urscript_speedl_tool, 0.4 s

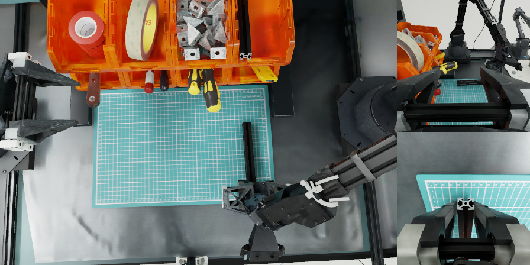R 120 782 5, -1 98 21, -100 0 -2, 19. L -212 498 139, 100 -1 0, 0 -2 -100, 56. Camera 810, -1 98 18, 100 1 0

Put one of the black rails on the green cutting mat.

speedl(in_tool([-0.001, -0.001, 0.000, 0.00, 0.00, -0.01]), a=5) # right
rq_move(255) # right
speedl(in_tool([0.000, 0.000, 0.000, 0.00, 0.00, 0.00]), a=5) # left
rq_move(0) # left
